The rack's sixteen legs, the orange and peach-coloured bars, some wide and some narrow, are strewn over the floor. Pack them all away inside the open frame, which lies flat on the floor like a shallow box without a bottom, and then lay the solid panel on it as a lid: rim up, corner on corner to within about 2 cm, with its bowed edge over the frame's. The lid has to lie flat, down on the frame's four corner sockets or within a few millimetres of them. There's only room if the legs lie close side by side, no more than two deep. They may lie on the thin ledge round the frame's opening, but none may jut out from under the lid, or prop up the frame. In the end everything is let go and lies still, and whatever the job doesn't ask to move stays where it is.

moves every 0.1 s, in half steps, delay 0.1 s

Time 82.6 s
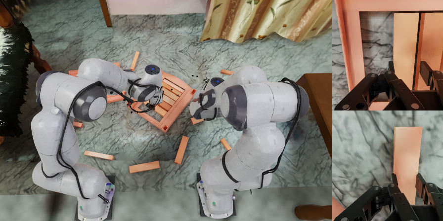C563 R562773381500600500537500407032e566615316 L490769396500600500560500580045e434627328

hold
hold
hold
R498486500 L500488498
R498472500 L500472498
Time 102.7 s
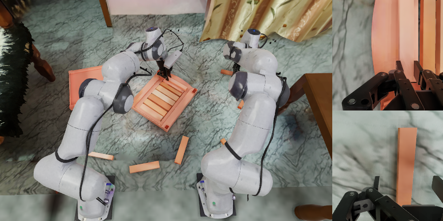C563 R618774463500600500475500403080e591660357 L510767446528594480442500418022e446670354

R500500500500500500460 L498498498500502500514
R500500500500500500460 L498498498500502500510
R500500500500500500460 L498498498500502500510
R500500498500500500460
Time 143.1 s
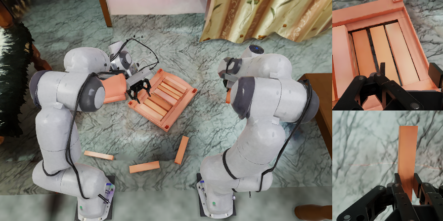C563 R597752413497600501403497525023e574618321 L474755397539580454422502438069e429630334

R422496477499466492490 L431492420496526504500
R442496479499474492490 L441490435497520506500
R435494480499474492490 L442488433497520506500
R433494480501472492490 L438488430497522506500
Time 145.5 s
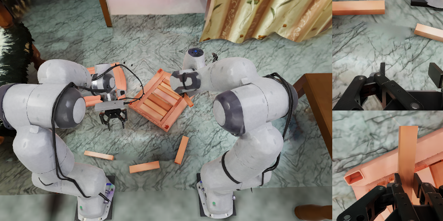C563 R530751405497600499414497449023e560615315 L439755351512575435401502484069e422616313

R419502505501466492490 L430492434501526506500
R437506507501474492490 L442492449503520506500
R433512506499474494490 L440494447504520504500
R431518508499472492490 L435496444504522504500
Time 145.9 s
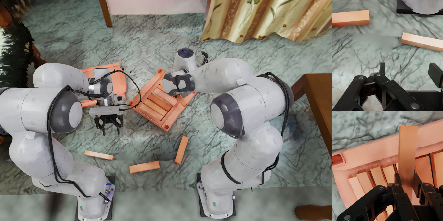C563 R519750404497600501422498438023e558615315 L433755343507574433400502492069e421614309

R421522509499468492490 L427498435504526504500
R409528508497466492490 L422504427504528504500
R407534508497466494490 L422508425504528504500
R425534510497470494490 L429506436504524504500
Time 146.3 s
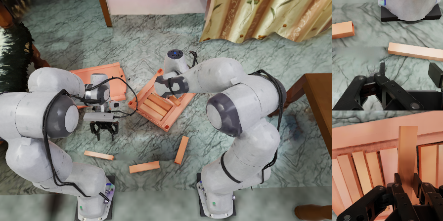C563 R507751403497600501432499427023e555617318 L426756335500574433400502503069e420613305

R449544514499478492490 L437512444504522504500
R470550517499484492490 L444514457504520504500
R482552519499490492490 L449516463503518506500
R488546519501492494490 L458512472503516506500
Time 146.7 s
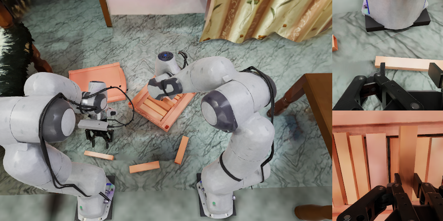C563 R499755402498600500440498420023e552620322 L419759327495574432401503511069e419612302

R492544521501494494490 L464512481504512504500
R496540522503496494490 L467512487504510504500
R498536522503496494490 L469514491504510504500
R500536522503496494490 L468516493504510504500
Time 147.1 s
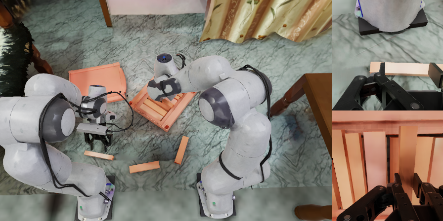C563 R498759402498600499441498419023e551622326 L417761324492574433401502514069e419612302

R500532522503498494490 L470514493502510504500
R502534524503498494490 L472516496502508504500
R504534524503498494490 L472520496500508504500
R502530522503498494490 L474518498500508504500
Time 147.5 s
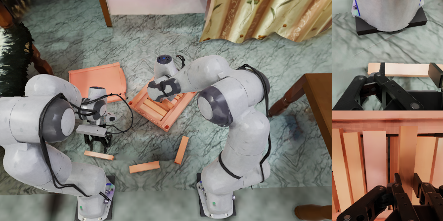C563 R498762402498600498441497419023e551623327 L417763323491575434401502515069e419612302

R502526522503498494490 L474514498499508506500
R500520520505498494490 L474510498499506506500
R500518520505496494490 L476508500499506506500
R502516518505496494490 L476506500500506504500
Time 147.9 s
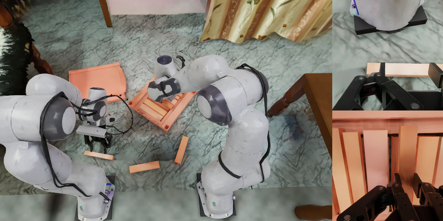C563 R498763403497600498441497419023e551624328 L416764323491575434401502516069e419612303

R503516516503498494490 L476506500500506504500
R503516516503498494490 L476506500500506504500
R503516516503498494490 L476506500500506504500
R503516516503498494490 L476506500500506504500
R503516516503498494490 L480506500500506504500
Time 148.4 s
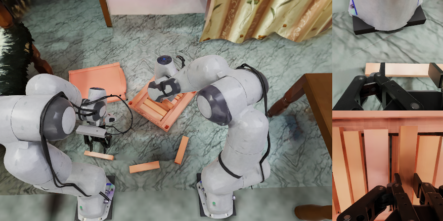C563 R498763403497600499441498419023e550624329 L415764323490575434401502516069e419612303

R501516514503498494490 L488506499
R497514510 L496504500
R495508506
R496502502
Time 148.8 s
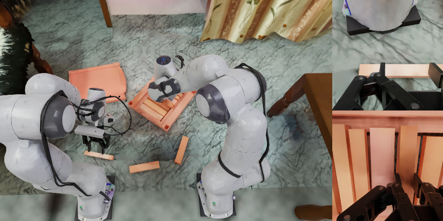C563 R499765405499600499443499418023e550625330 L413765323489575434402501518069e418612304

hold
hold
hold
hold
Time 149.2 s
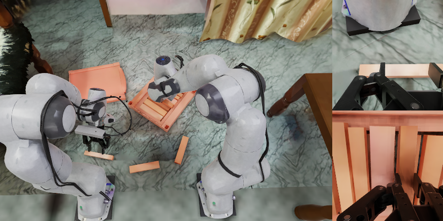C563 R499766405500600499443499418023e550625331 L413765323488574434402501519069e419612304

hold
hold
hold
hold
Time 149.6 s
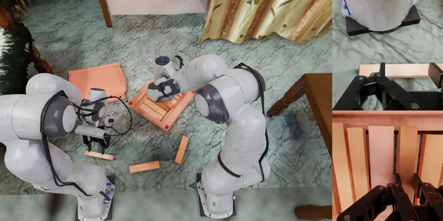C563 R499766405500600500442500418023e549625331 L413765323488574434402501519069e419612304

hold
hold
R500498500500500500514
R500498500500500500510
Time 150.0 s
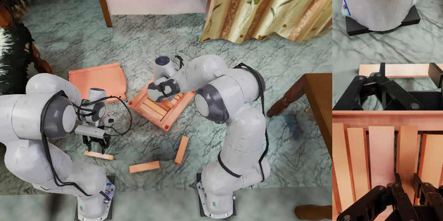C563 R499766405500600500442500418023e549625331 L413765323488574434402501519069e419612304

R500498500500500500510
R500498500500500500505
hold
hold
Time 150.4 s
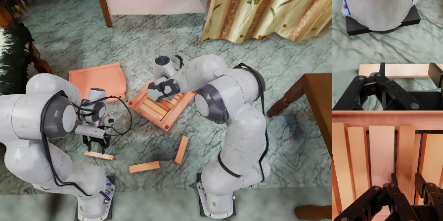C563 R499765405500600500442500418033e549625330 L413765323488574434402500519069e419612304

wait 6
R502486498 L499500486
R502472498 L496500474
R497456484500496500500 L496500459
R495442465498492500500 L494500449
R491446439498486500540 L493500447
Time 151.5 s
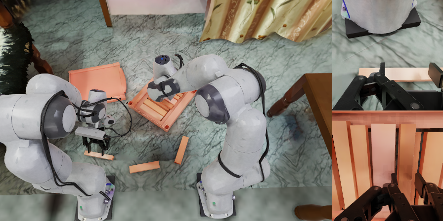C563 R498764406500600501442501418033e549625330 L413765321487574434402500519069e419612304

R489454417496480500540 L493498447
R491470399496476500540 L492506455
R495480391496474500536 L493512461
R497486391496474502524 L494522473506498499500
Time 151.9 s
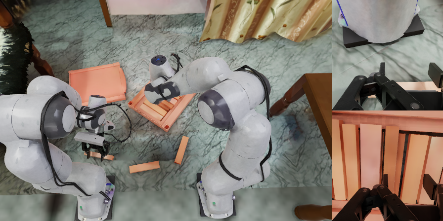C563 R495758400501600501447502415057e550621324 L412767314487573432402500519069e419612304

R497488395498474502512 L496528482
R495488397498474504500 L495528488
R493490399497474506500 L495526490
R493490399497476506500 L496520498
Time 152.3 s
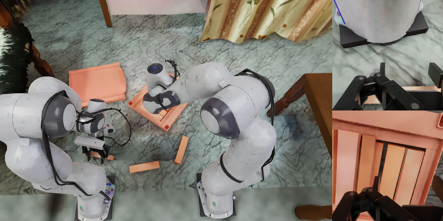C563 R494757387503600500458502409081e550618317 L412771312487575435402500519069e418613305

R495490399499476506500 L498512504502498500500
R497490399499478506500 L500508524506498499500
R497490399499478506500 L502506540512498497500
R499490402499478506500 L505506561516498497500
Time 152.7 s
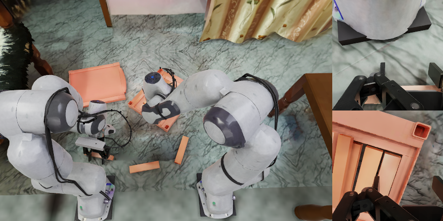C563 R491757373502600500469501405081e551615310 L413774313487576436402500519069e419614308

R501490402499478506500 L510504571520498496500
R502490404500478504500 L513502583525498494500
R504490404500478504500 L516500590527498494500
R504490404500478504500 L518498594527498494500
